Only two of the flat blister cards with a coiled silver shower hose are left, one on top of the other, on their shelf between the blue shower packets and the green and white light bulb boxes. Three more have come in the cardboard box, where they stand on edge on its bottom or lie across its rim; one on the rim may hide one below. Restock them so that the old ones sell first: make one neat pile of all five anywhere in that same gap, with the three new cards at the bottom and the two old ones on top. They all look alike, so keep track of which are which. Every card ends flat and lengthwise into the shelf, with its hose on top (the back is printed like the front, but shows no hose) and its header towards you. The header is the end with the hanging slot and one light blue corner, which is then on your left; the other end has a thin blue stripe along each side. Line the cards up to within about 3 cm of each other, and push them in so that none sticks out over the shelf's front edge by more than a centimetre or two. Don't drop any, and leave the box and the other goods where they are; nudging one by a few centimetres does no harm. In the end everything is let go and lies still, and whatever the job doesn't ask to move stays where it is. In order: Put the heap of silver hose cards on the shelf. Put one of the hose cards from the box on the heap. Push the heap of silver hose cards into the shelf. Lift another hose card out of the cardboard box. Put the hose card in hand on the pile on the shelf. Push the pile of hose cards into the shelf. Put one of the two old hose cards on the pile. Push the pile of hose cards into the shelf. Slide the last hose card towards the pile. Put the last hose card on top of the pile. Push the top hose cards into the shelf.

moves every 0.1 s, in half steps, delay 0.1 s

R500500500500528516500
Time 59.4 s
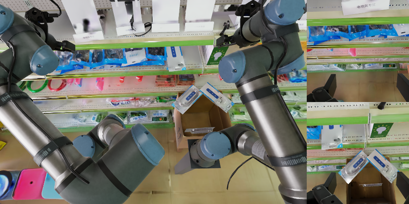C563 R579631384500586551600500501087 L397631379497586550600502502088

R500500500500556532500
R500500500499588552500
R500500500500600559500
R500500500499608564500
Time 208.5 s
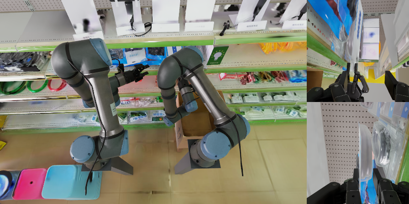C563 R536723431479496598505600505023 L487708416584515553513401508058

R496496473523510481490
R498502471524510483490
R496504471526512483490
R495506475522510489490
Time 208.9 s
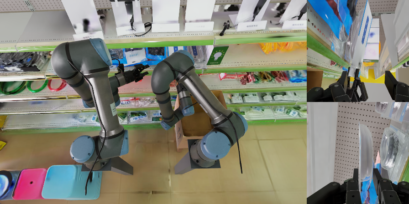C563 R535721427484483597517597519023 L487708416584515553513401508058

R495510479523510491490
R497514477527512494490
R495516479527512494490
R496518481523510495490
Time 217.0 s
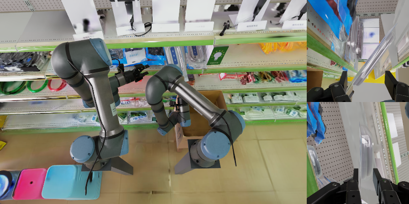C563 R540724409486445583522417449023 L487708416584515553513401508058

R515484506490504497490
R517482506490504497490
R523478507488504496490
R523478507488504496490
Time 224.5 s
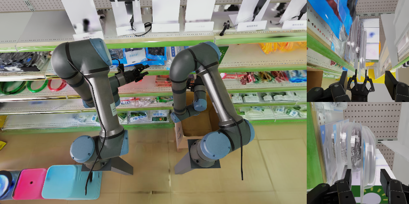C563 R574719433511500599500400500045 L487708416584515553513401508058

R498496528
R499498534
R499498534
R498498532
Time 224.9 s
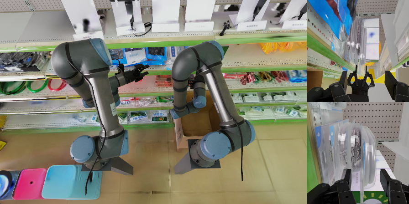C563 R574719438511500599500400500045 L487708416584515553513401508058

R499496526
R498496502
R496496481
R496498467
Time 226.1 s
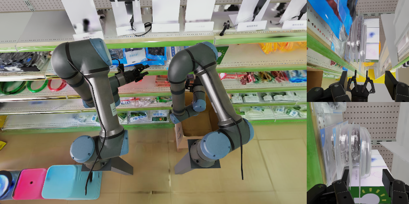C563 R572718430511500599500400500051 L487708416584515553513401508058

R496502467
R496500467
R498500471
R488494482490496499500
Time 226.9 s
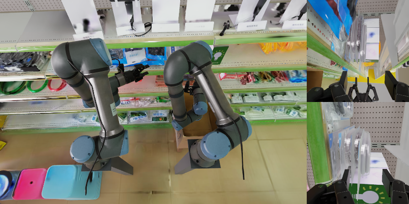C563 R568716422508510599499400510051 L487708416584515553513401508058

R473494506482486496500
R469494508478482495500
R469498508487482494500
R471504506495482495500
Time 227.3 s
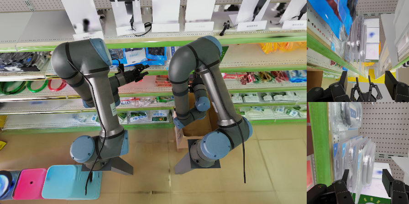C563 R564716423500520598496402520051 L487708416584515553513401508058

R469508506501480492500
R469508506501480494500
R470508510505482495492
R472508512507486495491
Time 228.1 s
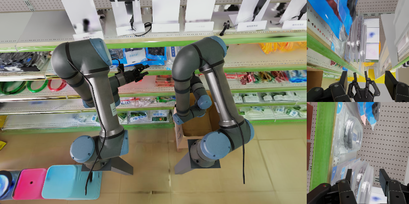C563 R552718427480518596485402515042 L487708416584515553513401508058

R484502514496496501500
R483502518490502503500
R478498525487502506500
R479496523489502505500
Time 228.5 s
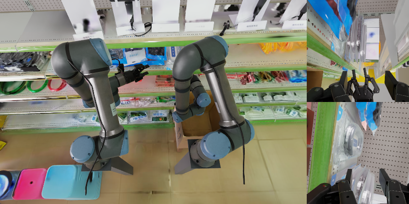C563 R549719430478521595485403518042 L487708416584515553513401508058

R478496525489502507500
R483496520489502505500
R485496522487504504500
R485496522486506502500
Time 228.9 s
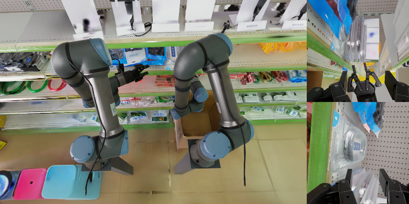C563 R545719434478527594488404525042 L487708416584515553513401508058

R482494526484508502500
R482494526483508504500
R485494520488506502500
R487496522490504501500
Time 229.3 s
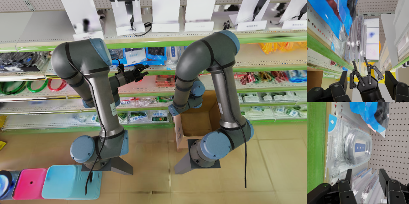C563 R542718438482537591491407536042 L487708416584515553513401508058

R487496524492502499500
R484496530492502501500
R484498528494502499500
R486498528494502499500
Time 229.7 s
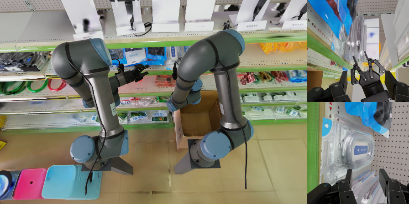C563 R540718443483542589492409541042 L487708416584515553513401508058

R486498528494502499500
R486496526492502501500
R487498522494502499500
R491498521
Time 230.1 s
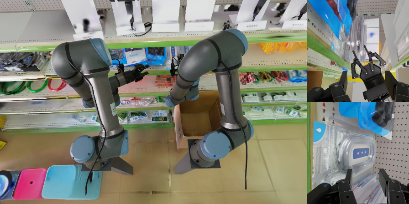C563 R537719448485546588492411545042 L487708416584515553513401508058

R493502521
R493504519
R494506517
R496504516
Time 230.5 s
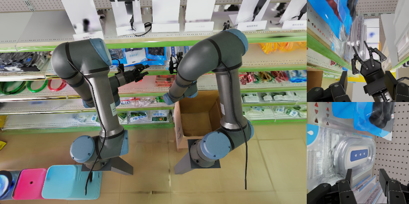C563 R536719452485546587492411546042 L487708416584515553513401508058

R496506514
R496504512
R496504512
R497504510
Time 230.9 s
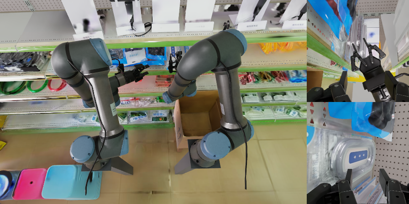C563 R535719454485546587492411546042 L487708416584515553513401508058

R497504510
R497504508
R497502508
R499502506
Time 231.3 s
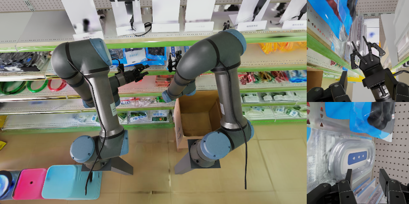C563 R534720456485546587492411546042 L487708416584515553513401508058

R499502506
R499502506
R497502504
R497502504
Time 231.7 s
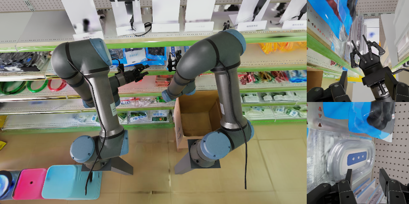C563 R534720457485546587492411546042 L487708416584515553513401508058

R497504504
R497504506
R499502506
R499502506
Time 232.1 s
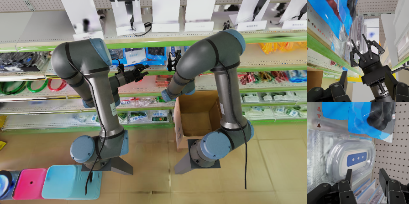C563 R534720458485546587492411546042 L487708416584515553513401508058

R499502504
R497502504
R497502504
R499502504
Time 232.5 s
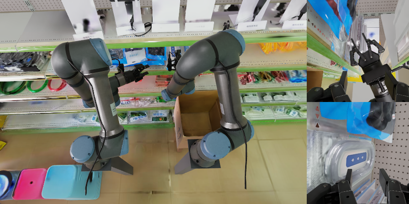C563 R534720459485546587492411546042 L487708416584515553513401508058

hold
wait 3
R499504506
R498508514
R498510518
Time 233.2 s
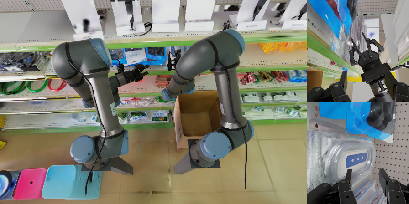C563 R533721460485546587492411546042 L487708416584515553513401508058

R498510516
R496510514
R496508512
R499506510
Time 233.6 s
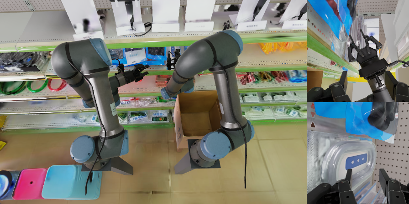C563 R533723462485546587492411546042 L487708416584515553513401508058

R499506510
R499506510
R499506508
R499504506
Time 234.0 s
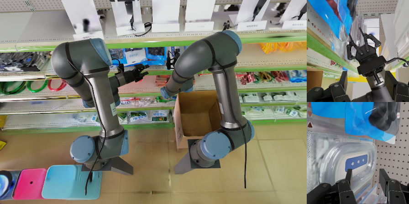C563 R533724465485546587492411546042 L487708416584515553513401508058

R499506504
R500506502
R500506502
R500504502
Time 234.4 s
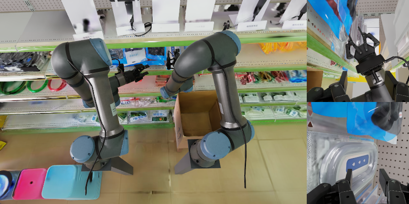C563 R533725465485547587492412546042 L487708416584515553513401508058

R500504502
R500506500
hold
R500504500
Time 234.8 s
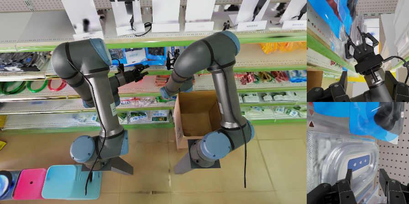C563 R532726465485547587492412546042 L487708416584515553513401508058

hold
R500504500
R500504500
R500506500
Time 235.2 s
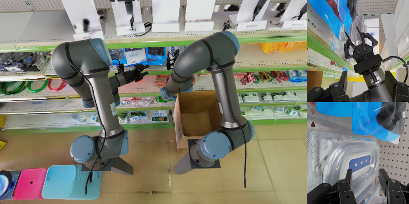C563 R532727465485546587492411546042 L487708416584515553513401508058

R500508500
R500508500
R500506498
R500506498
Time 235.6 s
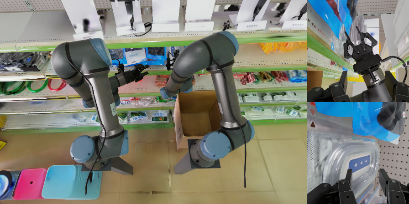C563 R532727466485546588492411545042 L487708416584515553513401508058

R500506498
R500506498
R500506498
R502504498
R500504498
R500506498
R500506498
R500504498
R500504498
R500506498
R500506498
R501506496
R501506492
R502506486
R502506482
R501506480
R501506480
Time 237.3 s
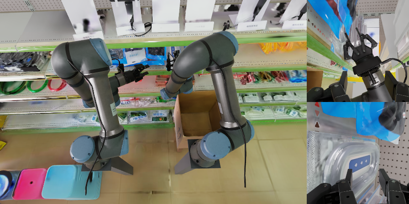C563 R533727464485546588492411545042 L487708416584515553513401508058

R501506480
R501506480
R501506480
R501506480
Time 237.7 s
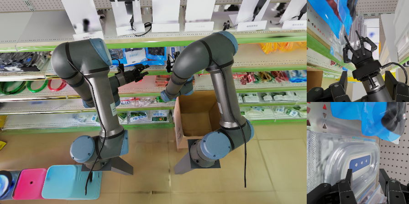C563 R533727461485546588492411545042 L487708416584515553513401508058

R501506480
R501506480
R501506480
R501506480
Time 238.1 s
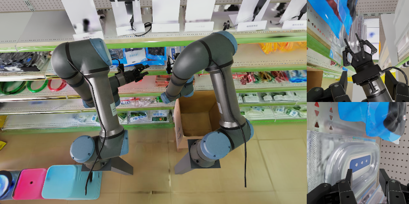C563 R533727458485546588492411545042 L487708416584515553513401508058

R501506480
R501506480
R501506478
R501506478
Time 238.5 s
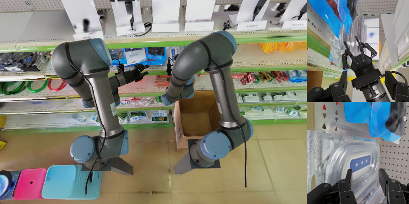C563 R533727455485546588492411545042 L487708416584515553513401508058

R501506480
R501506480
R504496482
R508484483502500500500
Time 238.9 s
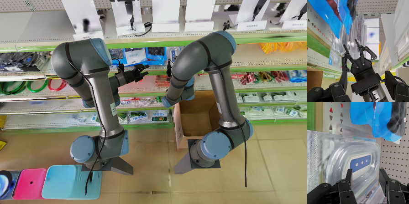C563 R533727451485546588492411545042 L487708416584515553513401508058

R512474487506502501500
R512468489510502501500
R507476493506502499500
R510484487508502501507
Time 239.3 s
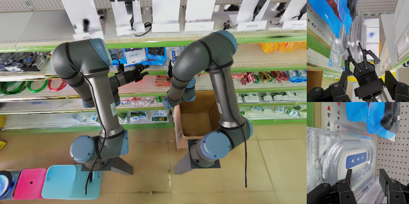C563 R535723449486543589493410542042 L487708416584515553513401508058

R513486482512502502507
R518488474514502502506
R518488474514502502500
R520488474514504502500
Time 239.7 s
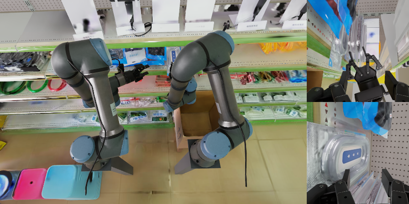C563 R537721446487536592494407536049 L487708416584515553513401508058

R519488476514504502500
R512494483510502501500
R507498481508500501506
R503500474506500501506
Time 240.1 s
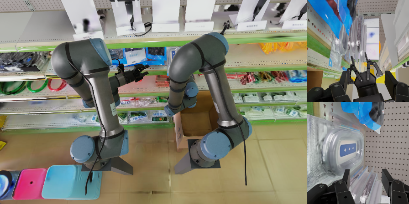C563 R540719442488529595496404529049 L487708416584515553513401508058

R505498466508500501506
R506498467508500501500
R506500467508500501500
R505500466506500499500
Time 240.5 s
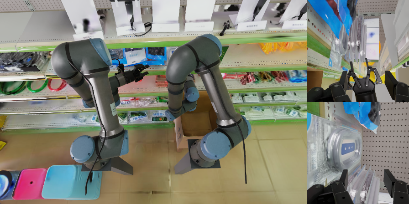C563 R541719436487524596496403524055 L487708416584515553513401508058

R504500468508500499500
R504498468508498501500
R505500478
R503502478506500501500
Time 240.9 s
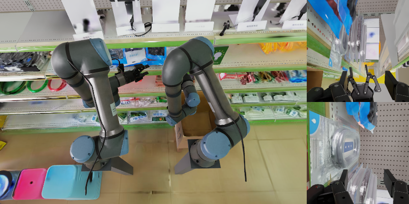C563 R542719431487519597497402519055 L487708416584515553513401508058

R501506476508502501500
R502508468510502501500
R504508468510500501500
R504508468510500499500
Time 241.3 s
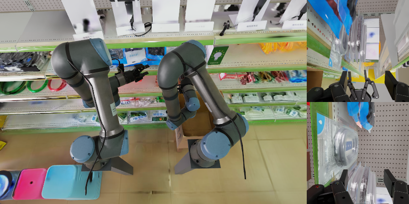C563 R542719427487515598498401515055 L487708416584515553513401508058

R504508470510502501500
R504508470508502501500
R503506478506500501500
R503506480506500501500
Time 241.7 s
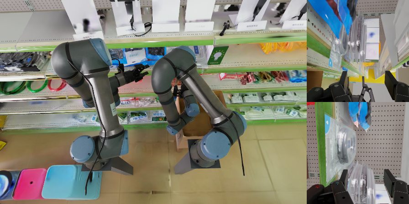C563 R543721421488509599498400509055 L487708416584515553513401508058

R504506482
R505508480504500501500
R506506483
R506506485504500501500
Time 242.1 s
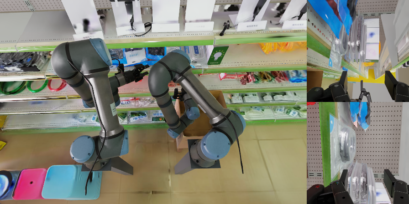C563 R544722417488506599499400505055 L487708416584515553513401508058

R506504487
R504504488
R504504488502500500500
R503504490
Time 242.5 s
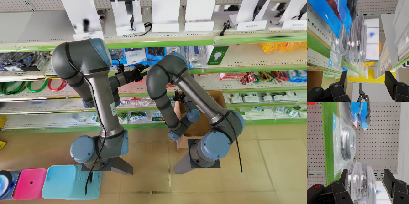C563 R545723415488504599499400504055 L487708416584515553513401508058

R503504490
R501502492502500500500
R503502492
R503502494
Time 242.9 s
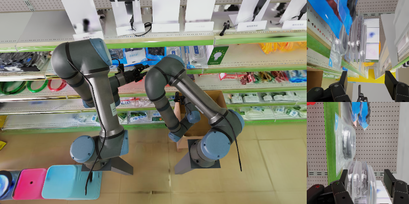C563 R545724413488503599499400503055 L487708416584515553513401508058

R503502494
R501502494502500500500
R501500494
R501500494
